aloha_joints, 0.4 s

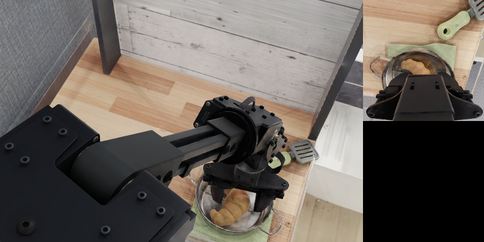R joints -18 9 35 1 49 -27, 249 -79 33, -3 1 -100, 14 -99 -1, 40. Camera -10 -105 590, 51 21 -84, 38 -93 0
[-0.311, 0.157, 0.609, 0.018, 0.852, -0.468, 0.77]

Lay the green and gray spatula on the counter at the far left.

[-0.323, 0.202, 0.323, 0.001, 1.064, 0.122, 0.89]
